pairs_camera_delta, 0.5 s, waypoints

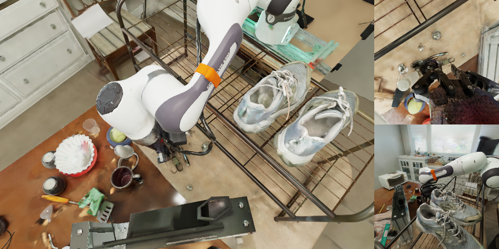R -59 88 701, 28 41 87, 16 87 -46, 36. Camera 790, -1 -46 -89

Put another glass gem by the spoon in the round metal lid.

position x=-4 y=+0 z=+1 rotation rx=+1.5 ry=-1.5 rz=+1.0 grip=+1
